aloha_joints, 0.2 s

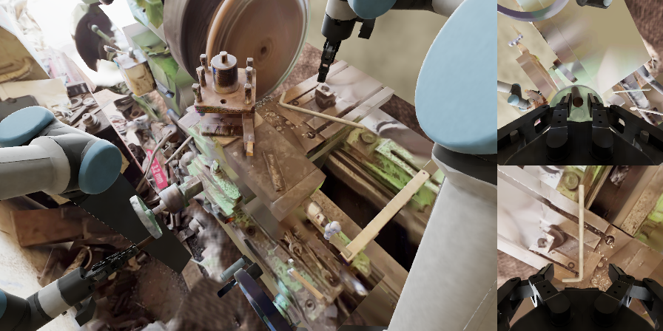R joints -152 -57 71 -104 -90 111, 570 -26 176, 0 -1 -100, -99 -12 0, 85. L joints -355 -44 132 -97 -64 -52, -93 226 -65, 92 -36 -13, 11 57 -81, 26. Camera -73 -130 603, 48 27 -84, 49 -87 0
[-6.203, -0.759, 2.305, -1.692, -1.123, -0.902, 0.30, -2.659, -0.991, 1.244, -1.823, -1.574, 1.930, 1.00]

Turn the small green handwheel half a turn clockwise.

[-6.199, -0.753, 2.323, -1.763, -1.171, -0.563, 0.30, -2.659, -0.991, 1.244, -1.823, -1.574, 1.930, 1.00]
